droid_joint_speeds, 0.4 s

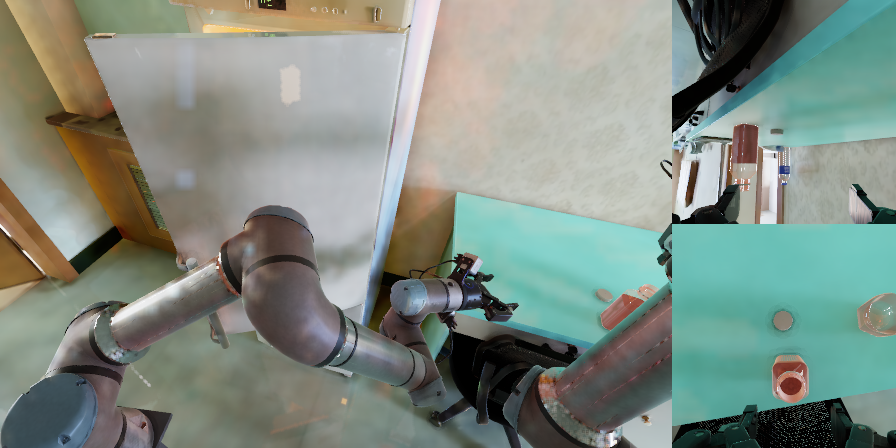R joints 42 -87 99 -102 -90 -205, 437 -735 253, 0 1 -100, -37 -93 0, 62. L joints 17 -30 77 -212 -85 -1, 414 -381 124, 36 -90 -26, 93 37 0, 87. Camera -112 18 773, 74 6 -67, 11 -99 3

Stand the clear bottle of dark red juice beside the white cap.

[0.00, 0.00, 0.00, 0.00, 0.00, 0.00, 0.30, 0.00, 0.00, 0.00, 0.00, 0.00, 0.00, 0.00]
